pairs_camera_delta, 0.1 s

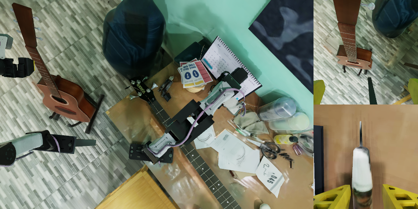R 290 -21 1031, 17 23 96, -67 74 -6, 35. L -493 -146 782, 7 -29 95, 99 11 -4, 94. Camera 1044, 0 -17 -99

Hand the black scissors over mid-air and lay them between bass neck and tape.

R: position x=+5 y=+3 z=-77 rotation rx=+1.3 ry=+1.0 rz=-0.1 grip=-1 | L: position x=+0 y=+0 z=+0
